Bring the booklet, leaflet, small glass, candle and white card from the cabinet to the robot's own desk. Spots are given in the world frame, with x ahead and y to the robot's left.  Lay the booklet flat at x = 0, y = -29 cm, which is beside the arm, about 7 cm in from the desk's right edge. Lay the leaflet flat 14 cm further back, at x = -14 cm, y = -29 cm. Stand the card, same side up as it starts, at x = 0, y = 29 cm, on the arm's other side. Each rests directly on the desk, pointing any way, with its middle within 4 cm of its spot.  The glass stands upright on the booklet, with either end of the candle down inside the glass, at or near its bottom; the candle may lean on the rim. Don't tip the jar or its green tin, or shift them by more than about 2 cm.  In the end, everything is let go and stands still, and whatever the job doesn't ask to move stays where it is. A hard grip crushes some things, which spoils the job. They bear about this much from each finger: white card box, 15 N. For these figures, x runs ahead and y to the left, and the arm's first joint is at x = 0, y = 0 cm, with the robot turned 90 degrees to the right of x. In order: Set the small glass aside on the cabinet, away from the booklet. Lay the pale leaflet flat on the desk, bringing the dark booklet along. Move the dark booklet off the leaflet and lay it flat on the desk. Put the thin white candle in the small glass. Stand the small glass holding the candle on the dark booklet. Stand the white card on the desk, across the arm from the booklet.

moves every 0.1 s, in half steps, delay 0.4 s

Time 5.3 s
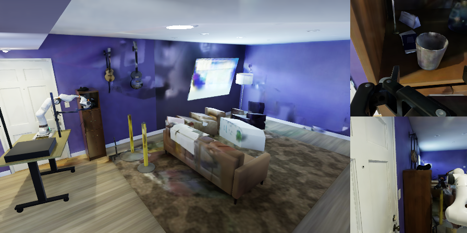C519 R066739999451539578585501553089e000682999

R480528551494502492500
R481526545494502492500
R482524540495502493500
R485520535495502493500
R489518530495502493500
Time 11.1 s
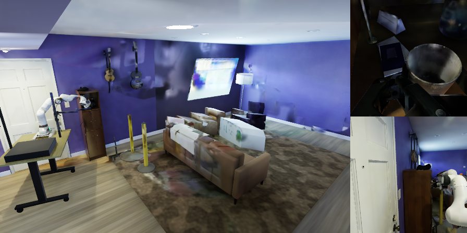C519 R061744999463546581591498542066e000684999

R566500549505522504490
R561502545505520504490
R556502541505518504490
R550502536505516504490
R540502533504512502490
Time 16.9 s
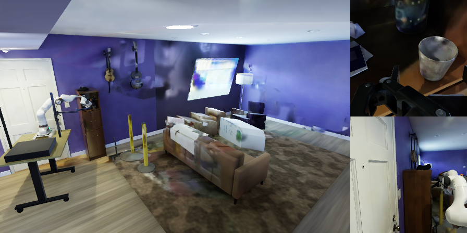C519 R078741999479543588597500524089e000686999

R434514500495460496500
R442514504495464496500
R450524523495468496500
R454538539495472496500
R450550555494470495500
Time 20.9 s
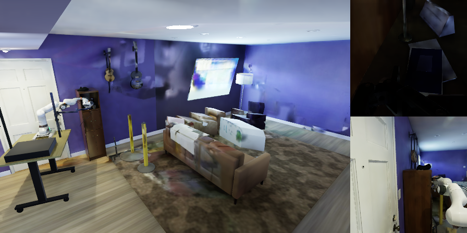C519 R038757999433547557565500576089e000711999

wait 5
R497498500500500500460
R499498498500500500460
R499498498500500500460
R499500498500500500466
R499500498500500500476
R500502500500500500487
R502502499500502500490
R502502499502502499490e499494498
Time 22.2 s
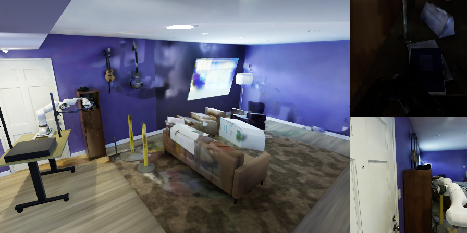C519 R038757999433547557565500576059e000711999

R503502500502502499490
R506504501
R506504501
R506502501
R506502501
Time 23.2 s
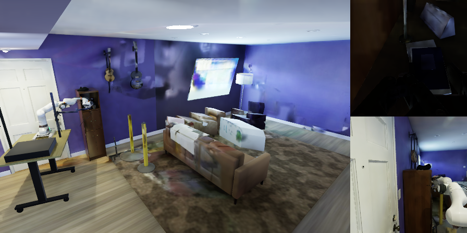C519 R038757999433547558566500575051e000708999

R511478485
R510482483
R509484481
R506484481498496504490
R506484481498496504490
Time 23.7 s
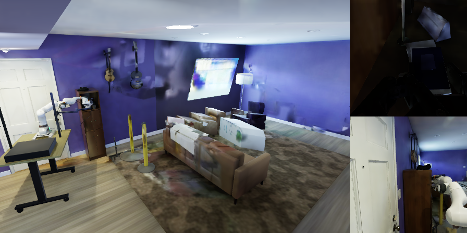C519 R040753999435547559566498575051e000707999

R506482484498496504490
R502484489
R500486493
R497488495
R495490496
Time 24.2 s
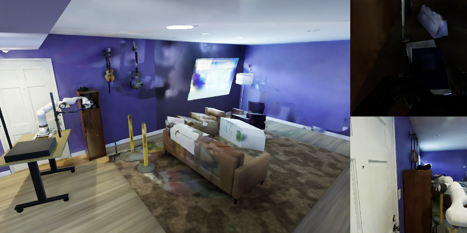C519 R042752999435547559567498574051e000707999

R495490496
R495490496
R499492498
R503496500
R506500501
R506506501
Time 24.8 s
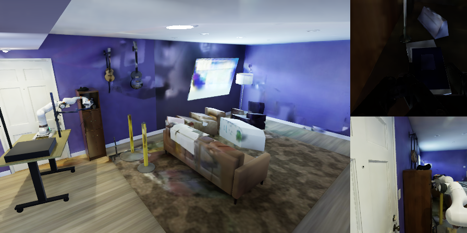C519 R042751999434547559566499575051e000707999

R504508502
R501506502
hold
hold
R498496501
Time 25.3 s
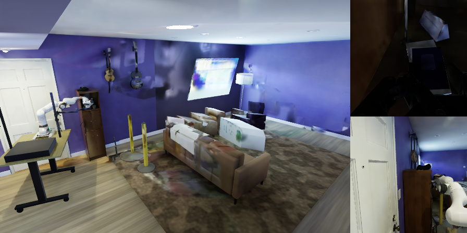C519 R042750999433546558566500575051e000708999

R497496502
R496498501
hold
hold
hold
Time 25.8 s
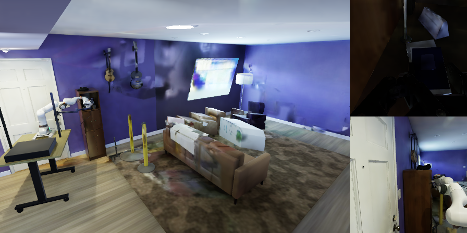C519 R043751999433547558566500575051e000710999

hold
R515500472
R529498448
R543496423
R535492429
R536490423502500499490
R534490420
R535492414
R526492430
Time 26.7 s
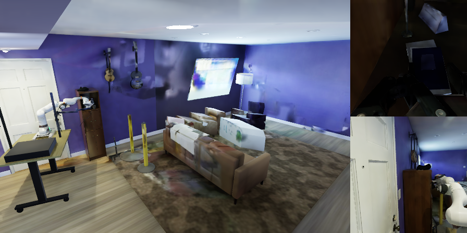C519 R047751999434547558566501575051e000709999

R529492426500500497490
R531494422
R537494413
R528494429
R526496426
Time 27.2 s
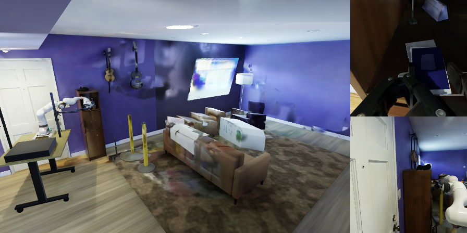C519 R055750999434546559567501574050e003705999

R522500421502496496490
R524502409502494496490
R517500427503494498490
R509504423503490498490
R501512418503486498490
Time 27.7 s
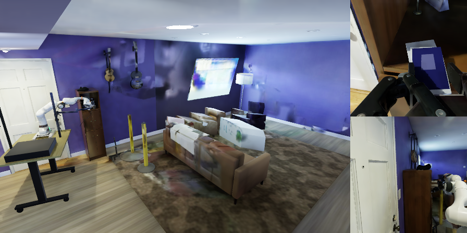C519 R062750999434547559568502574050e005703999

R497518409502482496490
R496514429502486496490
R489520429503482498490
R480526426503478498490
R474534418503474498490
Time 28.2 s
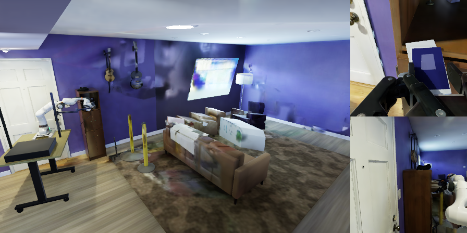C519 R065752999432547556564502577050e008702999

R481528438503480498490
R479530436504478499490
R475534430506474498490
R471540420505470497490
R481534438506478498490
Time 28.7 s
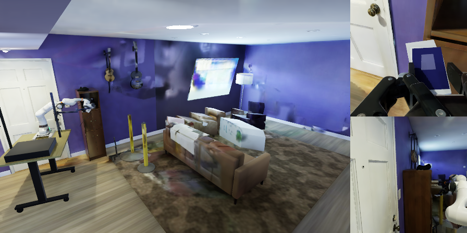C519 R062756999425547547554502584050e009702999

R479534436504478499490
R476534431504474499490
R472540419504470499490
R479532439506476498490
R478532437506476498490
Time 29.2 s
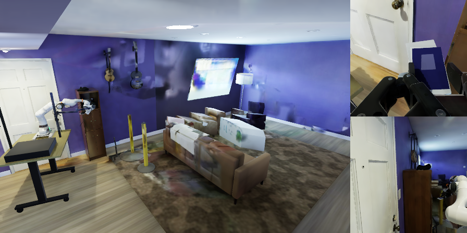C519 R057762999419547535541502591050e010702999

R476534431506474498490
R471538420504470499490
R476528438504476499490
R475528437504474499490
R472528432504472499490
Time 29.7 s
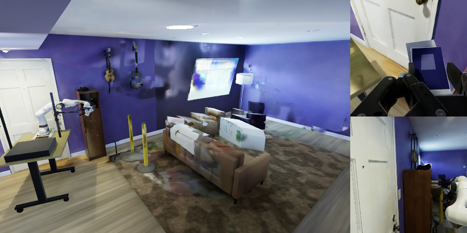C519 R053768999415547522526502597050e010703999

R466532421504468499490
R472522439504474499490
R468520437504474499490
R469522431504472499490
R465526419505468497490
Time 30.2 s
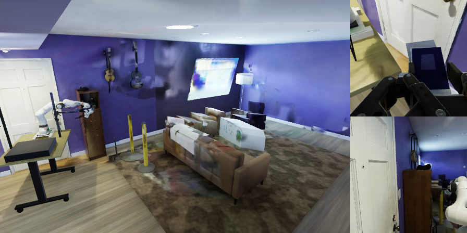C519 R049776999412547508510502600050e010703999

R472520439505476497490
R472524439507474495490
R470528433505472494490
R467534423505468494490
R473526441505476497490
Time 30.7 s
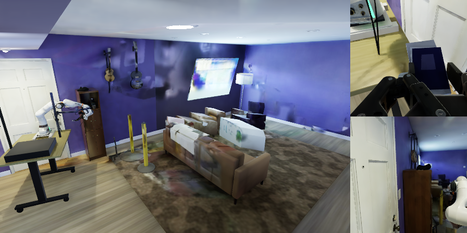C519 R044782999411545493493502600050e009701999

R469526439505474497490
R470528433507472495490
R469534421507468495490
R473524438507476495490
R472524436507474495490
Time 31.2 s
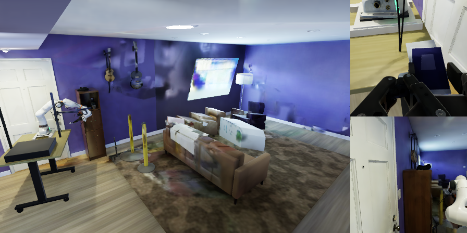C519 R039788999413544478477502597050e006696999

R472526432507472495490
R469530421507468495490
R475522440507476495490
R473524438507474495490
R473526434507472495490
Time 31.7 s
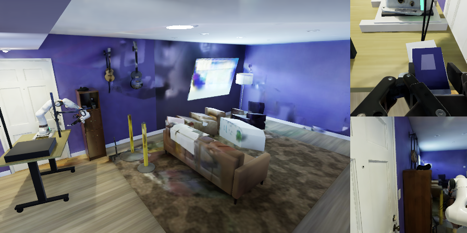C519 R034794999417544465462501592050e004692999

R470530423507468495490
R475522440508476497490
R473522438508476497490
R477526433509474496490
R476530424509470496490
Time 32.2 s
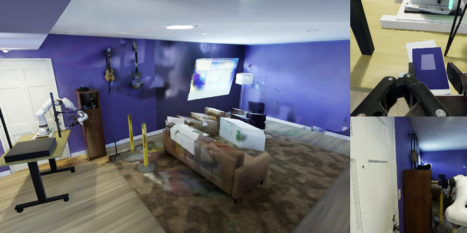C519 R030801995424544452447502585050e002687999

R480522443508476497490
R479528449508478497490
R483534455507480495490
R488532462507484495490
R493536473508488497490
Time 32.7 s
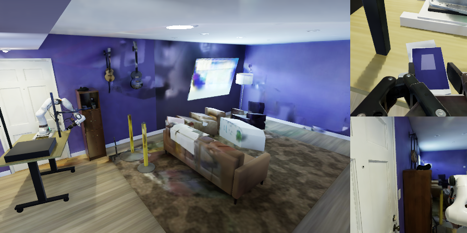C519 R025807981432544442435501576050e000684999

R498536484506492498490
R505536489506494498490
R507536493506496498490
R511536495505496497490
R512534496503496498490
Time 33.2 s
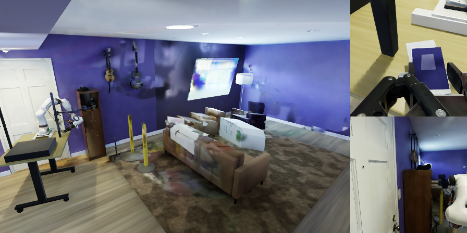C519 R020813974437545436429501570050e000683999

R513530498
R514530500
R517530500
R517526500
R520522501
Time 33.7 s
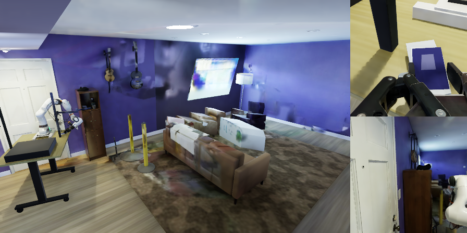C519 R019818973438545436428500569050e000685999

R521516502
R521512502
R521512502
R521510502
R518510502
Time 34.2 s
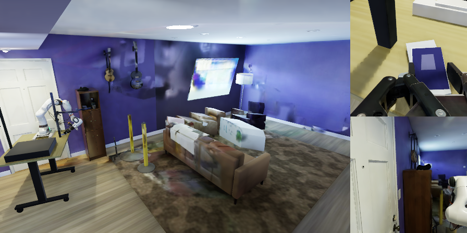C519 R018821972438545436428499569050e001687999

R511506502
R506504501
hold
hold
hold
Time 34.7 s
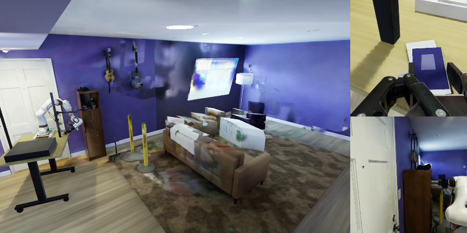C519 R020822972439547436428500569050e002687999

hold
hold
hold
hold
R498500501502502499514
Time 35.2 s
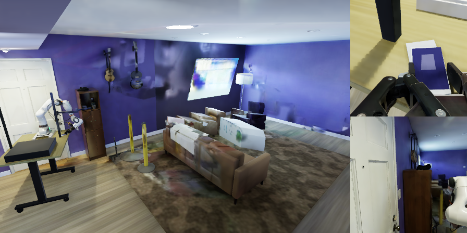C519 R021823972440547435427500568050e002688999

R498500501502502499514
R498498501502502499514
hold
hold
R497498502
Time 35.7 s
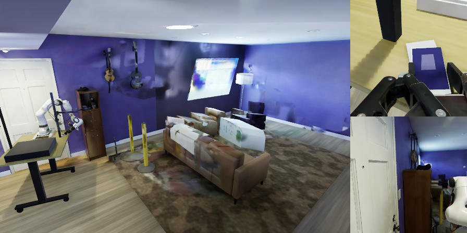C519 R021823972440547435427500568055e002688999

R497498502
R497498502
R496498501
R496498501
R497498500
R503496505
R507494510
R510494515
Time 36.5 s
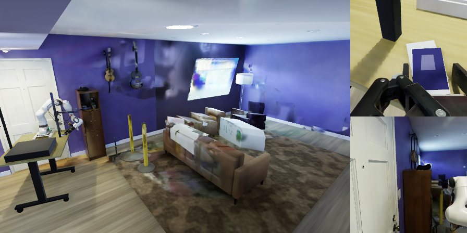C519 R021823972440547436427500569064e002688999

R512496514
R513498515
R514500517
R515502518
R513502518
R510502515496498505500
